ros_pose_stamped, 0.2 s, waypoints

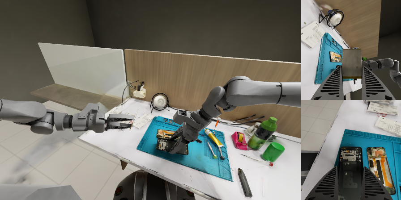R 183 -84 46, 9 44 -89, 98 -18 1, 74. L 213 131 169, 25 -94 -22, -24 -28 93, 59. Base. Camera -236 28 569, 86 1 -52, 1 -100 1
right_pose: {position: {x: 0.1825, y: -0.0836, z: 0.0457}, orientation: {x: -0.746, y: -0.624, z: -0.182, w: 0.144}}
right_gripper: {position: 0.0737}
left_pose: {position: {x: 0.2130, y: 0.1312, z: 0.1692}, orientation: {x: 0.782, y: -0.018, z: 0.173, w: 0.599}}
left_gripper: {position: 0.0588}
base: {forward: 0.0000, left: 0.0000, turn_left: 0.000}

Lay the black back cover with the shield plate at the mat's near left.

right_pose: {position: {x: 0.1793, y: -0.0831, z: 0.0427}, orientation: {x: -0.747, y: -0.622, z: -0.180, w: 0.147}}
right_gripper: {position: 0.0672}
left_pose: {position: {x: 0.2132, y: 0.1328, z: 0.1687}, orientation: {x: 0.781, y: -0.017, z: 0.172, w: 0.600}}
left_gripper: {position: 0.0526}
base: {forward: -0.0003, left: 0.0001, turn_left: 0.000}
